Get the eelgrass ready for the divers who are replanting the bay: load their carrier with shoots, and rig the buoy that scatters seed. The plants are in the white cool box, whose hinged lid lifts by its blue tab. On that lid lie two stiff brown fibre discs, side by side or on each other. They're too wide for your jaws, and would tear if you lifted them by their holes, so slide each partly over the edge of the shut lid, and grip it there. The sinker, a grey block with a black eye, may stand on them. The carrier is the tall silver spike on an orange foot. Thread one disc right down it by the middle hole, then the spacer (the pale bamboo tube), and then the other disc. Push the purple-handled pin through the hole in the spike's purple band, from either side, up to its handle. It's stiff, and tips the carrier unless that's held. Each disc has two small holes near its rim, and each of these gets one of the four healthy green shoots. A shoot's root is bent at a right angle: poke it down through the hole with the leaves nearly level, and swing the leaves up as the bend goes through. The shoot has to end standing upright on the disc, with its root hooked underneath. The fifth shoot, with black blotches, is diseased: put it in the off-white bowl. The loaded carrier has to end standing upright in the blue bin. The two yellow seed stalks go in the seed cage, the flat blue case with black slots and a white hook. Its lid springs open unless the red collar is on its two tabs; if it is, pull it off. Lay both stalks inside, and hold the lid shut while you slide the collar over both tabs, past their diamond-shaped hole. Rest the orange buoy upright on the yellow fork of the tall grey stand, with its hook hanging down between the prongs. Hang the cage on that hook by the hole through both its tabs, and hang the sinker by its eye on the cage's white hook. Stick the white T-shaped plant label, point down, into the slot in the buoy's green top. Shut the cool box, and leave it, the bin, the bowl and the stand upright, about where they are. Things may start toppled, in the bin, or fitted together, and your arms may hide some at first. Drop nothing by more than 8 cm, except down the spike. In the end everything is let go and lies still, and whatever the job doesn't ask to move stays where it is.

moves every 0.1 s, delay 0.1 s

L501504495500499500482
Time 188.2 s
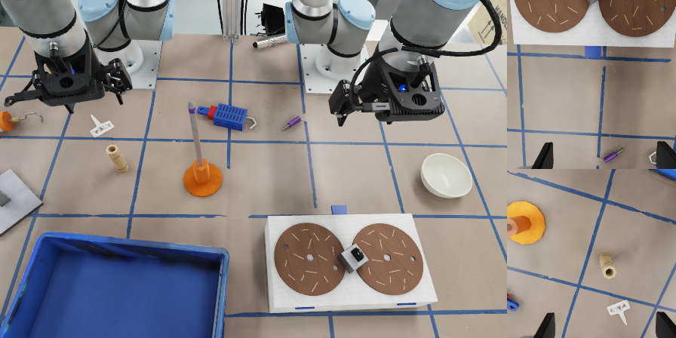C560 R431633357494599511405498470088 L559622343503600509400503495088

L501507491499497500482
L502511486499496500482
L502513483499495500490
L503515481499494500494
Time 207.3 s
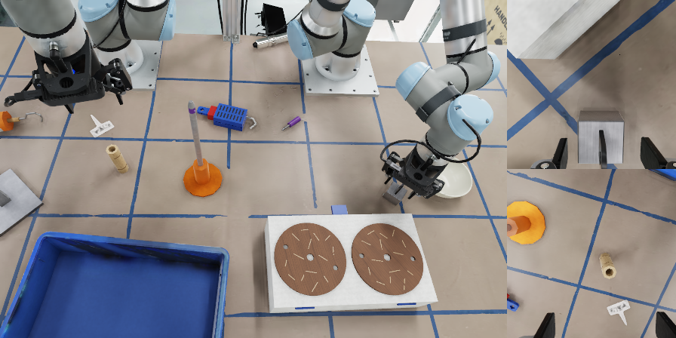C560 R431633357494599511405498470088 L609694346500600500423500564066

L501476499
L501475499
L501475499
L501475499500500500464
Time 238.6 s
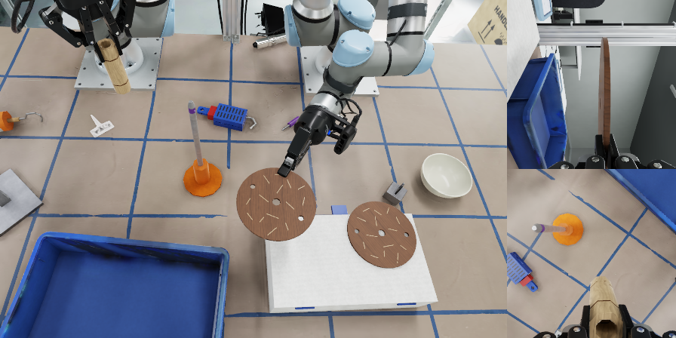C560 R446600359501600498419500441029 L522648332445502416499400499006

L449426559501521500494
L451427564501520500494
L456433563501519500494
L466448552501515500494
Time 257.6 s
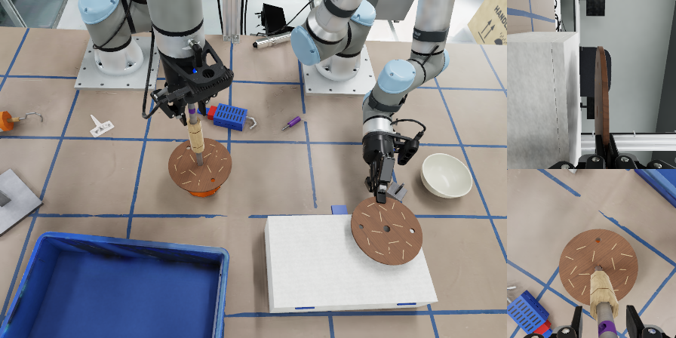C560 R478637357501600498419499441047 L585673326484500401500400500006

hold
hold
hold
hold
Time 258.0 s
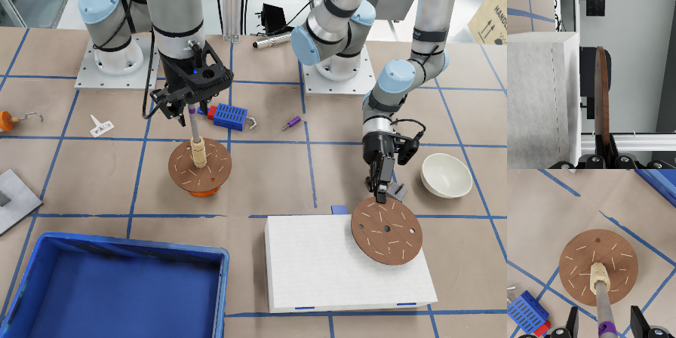C560 R478637357501600498419499441050 L585673326484500401500400500006

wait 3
R496498503
R492495507
R489492510
R486490513500500499500
R485489514496499496500
R485489515493499493500
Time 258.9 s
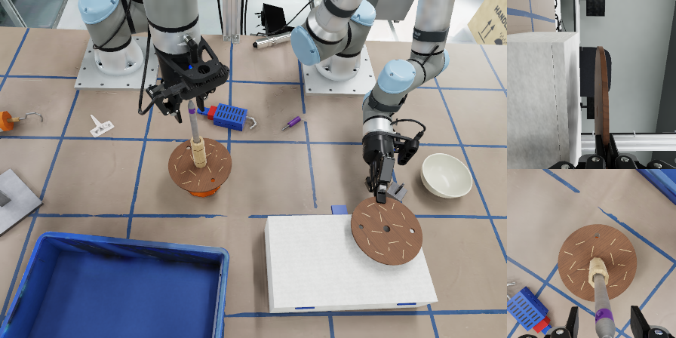C560 R475636359501600498419500441050 L585673326484500401500400500006

R485489515487498489500
R486489515483497485500
R486489515479496482500
R486489515477496480500
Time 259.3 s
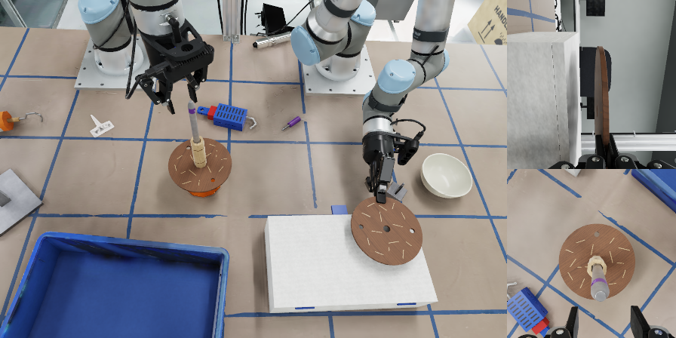C560 R472634362509599490420501440050 L585673326484500401500400500006

R486489514476495480500
R486489514476495480500
R489491511481496484500
R490492511482497485500
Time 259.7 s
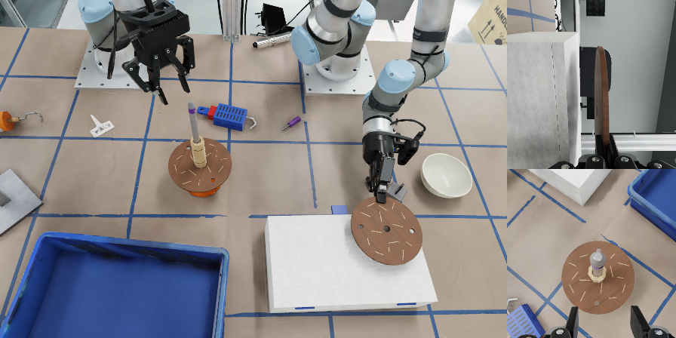C560 R468631365525592472422502437050 L585673326484500401500400500006

R491492510483497486500
R492493509485497487500
R492493509485497487500
R492493509486497488500
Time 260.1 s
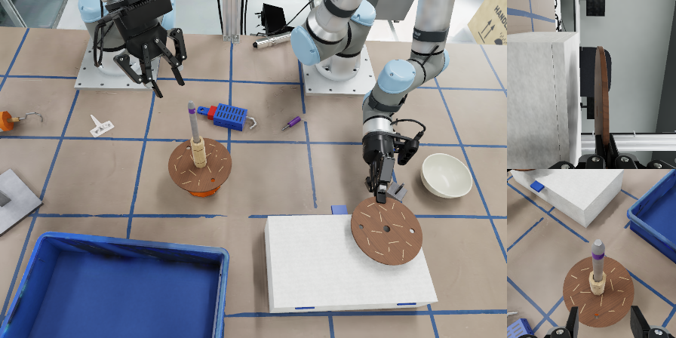C560 R466630368537584460424502435050 L585673326484500401500400500006

R492493508486498489500
R493493507487498490500
R494494507488498490500
R494494506489498491500
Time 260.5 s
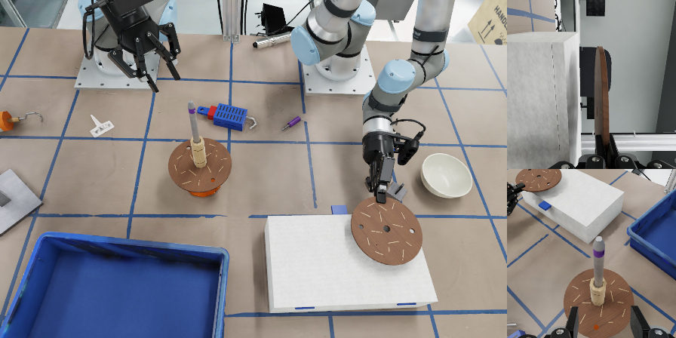C560 R464628370545575452426502433050 L585673326484500401500400500006

R495495506490498492500
R495495505491498493500
R495496505492499493500
R496496504493499494500
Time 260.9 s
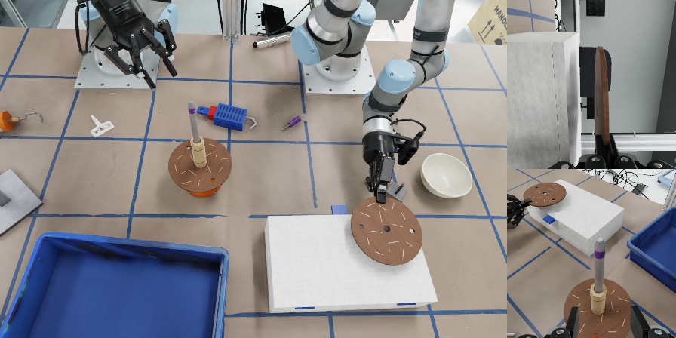C560 R463627371551567446427501432050 L585673326484500401500400500006

R497497504494499495500
R497497503495499495500
R497497503495499496500
R497497503495499496500
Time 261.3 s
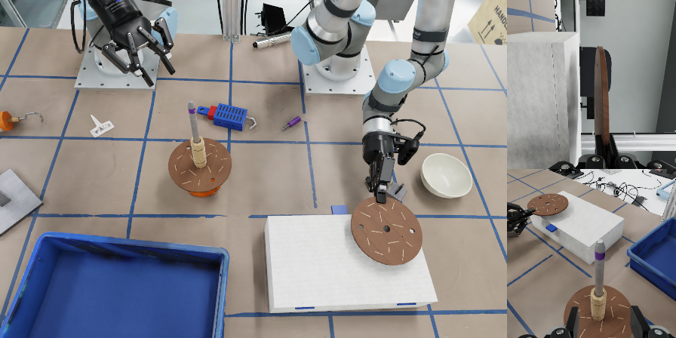C560 R462626372554562444428501431050 L585673326484500401500400500006

R497497503495499496500
R498497503496499496500
R498497503496499496500
R498497503496499496500
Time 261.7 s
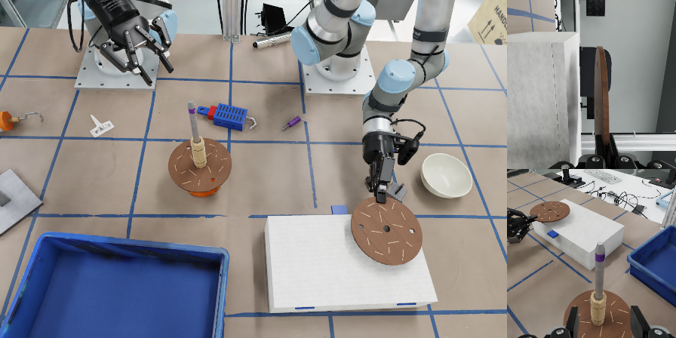C560 R461626373557558442428500430050 L585673326484500401500400500006

R498498503496499496500
R497498503496499496500
R497498503496499496500
R497498503496500496500
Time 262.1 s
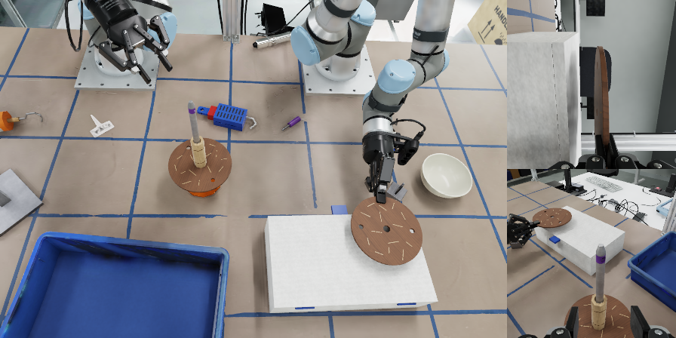C560 R461625373559554440429500430050 L585673326484500401500400500006

R498498503496500497500
R499498502497500498500
R500498501
R500499501
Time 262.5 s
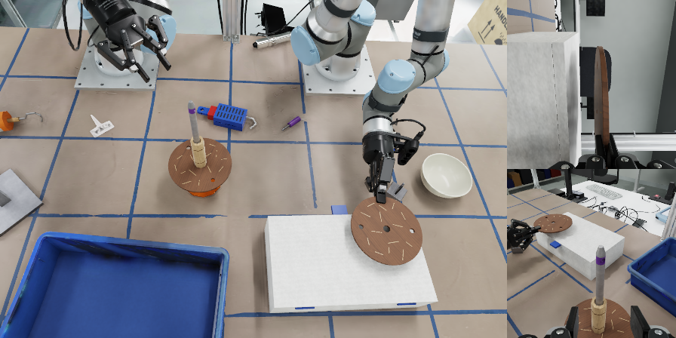C560 R460625374561551439429500430050 L585673326484500401500400500006

hold
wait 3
L494496500500501500494
L477486499500505500494
L451470498500512500494
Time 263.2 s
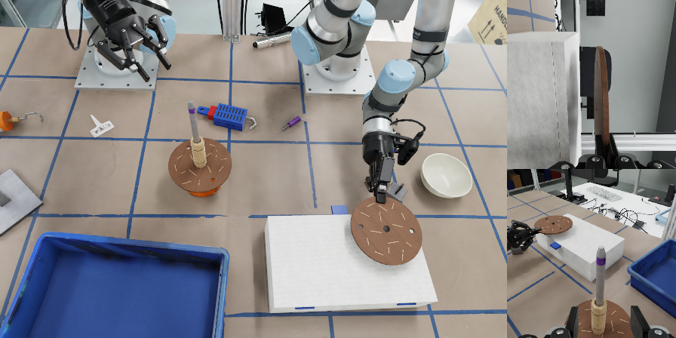C560 R460625374561550438429499429050 L585672326483500401500400500006

L421450501500520500494
L391430509499527500494
L407440510499523500494
L390428523499527500494
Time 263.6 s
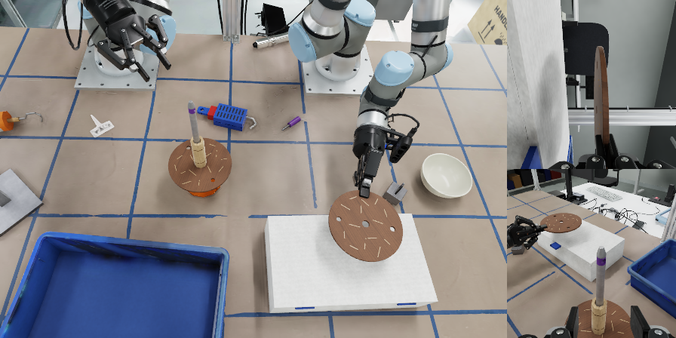C560 R460625374561550438429499429050 L569663326470500405500400500006

L378419539499530500494
L401434536500525500494
L390425552499528500494
L420445542500520500494
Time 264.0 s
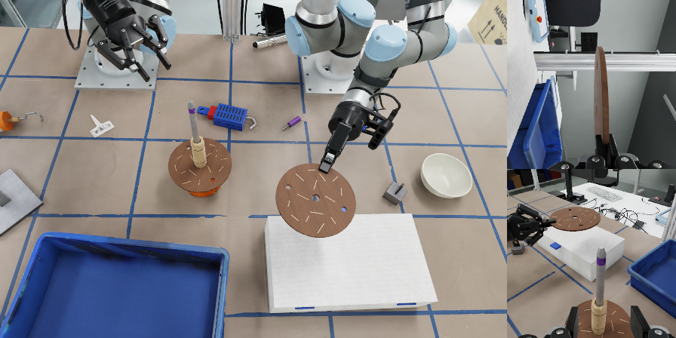C560 R460625374561550438429499429050 L542645333449499414500400501006

L413438556500523501494
L412435566500523501494
L431448555500519501494
L436451558499518500494
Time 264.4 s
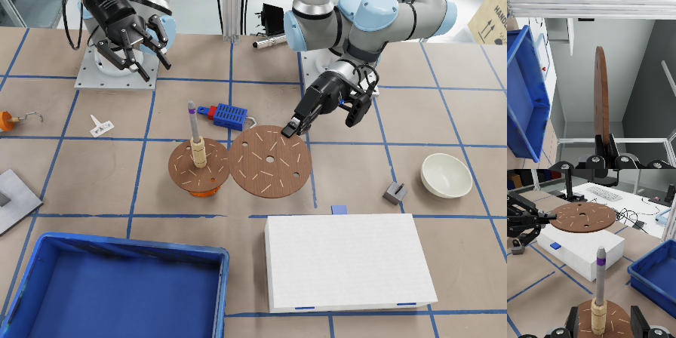C560 R460625374561550438429499429050 L522631345434499425501400501006

L452462547499514500494
L467473534499510500494
L479483522500506500494
L489491512500503500494
